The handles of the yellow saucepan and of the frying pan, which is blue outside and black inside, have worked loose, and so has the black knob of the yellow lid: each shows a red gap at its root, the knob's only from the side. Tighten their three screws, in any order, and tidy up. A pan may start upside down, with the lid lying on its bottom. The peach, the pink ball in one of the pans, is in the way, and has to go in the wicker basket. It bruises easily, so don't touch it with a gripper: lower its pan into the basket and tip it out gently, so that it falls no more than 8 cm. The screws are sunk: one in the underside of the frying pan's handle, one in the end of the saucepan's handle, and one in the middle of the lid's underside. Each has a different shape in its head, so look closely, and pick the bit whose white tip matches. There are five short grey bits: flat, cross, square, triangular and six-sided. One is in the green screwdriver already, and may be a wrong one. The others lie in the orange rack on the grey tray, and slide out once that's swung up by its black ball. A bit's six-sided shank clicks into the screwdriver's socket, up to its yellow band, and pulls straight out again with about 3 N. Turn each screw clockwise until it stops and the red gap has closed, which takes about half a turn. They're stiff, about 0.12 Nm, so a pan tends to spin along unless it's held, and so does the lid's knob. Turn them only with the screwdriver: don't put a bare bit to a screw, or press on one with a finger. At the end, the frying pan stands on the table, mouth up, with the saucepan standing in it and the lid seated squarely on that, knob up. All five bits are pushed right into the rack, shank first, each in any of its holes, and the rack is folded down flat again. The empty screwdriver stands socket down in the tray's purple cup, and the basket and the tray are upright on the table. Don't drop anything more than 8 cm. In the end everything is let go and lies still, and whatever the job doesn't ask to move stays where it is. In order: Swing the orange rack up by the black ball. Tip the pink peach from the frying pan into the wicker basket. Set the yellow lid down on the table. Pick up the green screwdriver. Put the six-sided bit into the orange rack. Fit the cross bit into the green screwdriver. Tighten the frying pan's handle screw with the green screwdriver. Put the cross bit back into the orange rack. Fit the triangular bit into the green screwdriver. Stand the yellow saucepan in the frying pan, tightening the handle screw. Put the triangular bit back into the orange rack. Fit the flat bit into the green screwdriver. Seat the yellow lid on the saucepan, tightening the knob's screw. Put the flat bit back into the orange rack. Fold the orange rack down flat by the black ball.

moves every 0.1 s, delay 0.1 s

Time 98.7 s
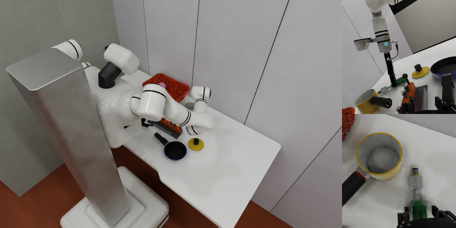C546 R545756470507597525596500473050e531671397 L479741465595519476469545416045e375680470

R499503502500499500460
R500500501500500500464
R500500500500500500473
R500500500500500500473
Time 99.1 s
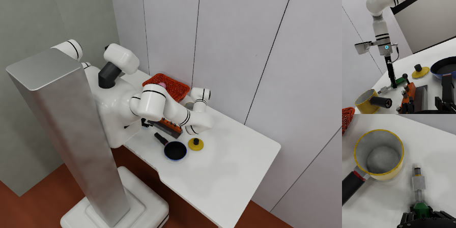C546 R545756470507597525597500474028e530671398 L479741465595519476469545416045e375680470

R500500500500500500473
R502489502
R503477505
R507471508
R507471506
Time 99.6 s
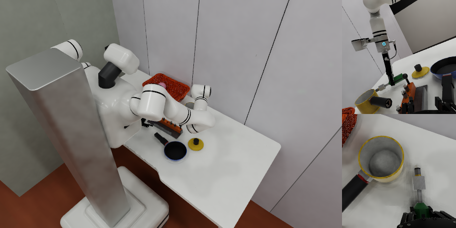C546 R545750472506597525597501474028e532669399 L479741465595519476469545416045e375680470

R505483503
R503494502
hold
hold
